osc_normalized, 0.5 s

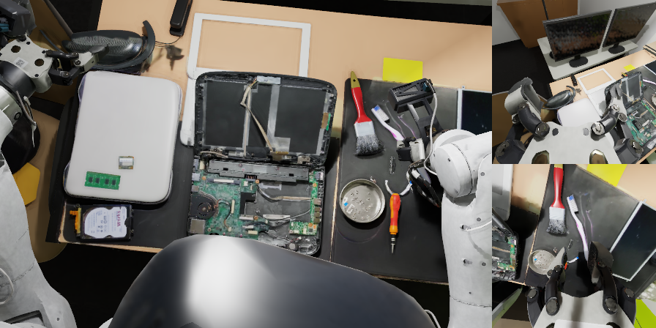R 486 -235 106, 35 16 -92, 54 -84 6, 39. L 453 350 348, 93 -25 -26, -26 -97 0, 120. Camera 177 9 1024, 20 5 -98, 26 -97 0

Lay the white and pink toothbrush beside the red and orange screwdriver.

[0.068, -0.027, -0.214, -0.186, 0.289, 0.233, 0.37, 0.000, 0.000, 0.000, 0.000, 0.000, 0.000, -1.00]
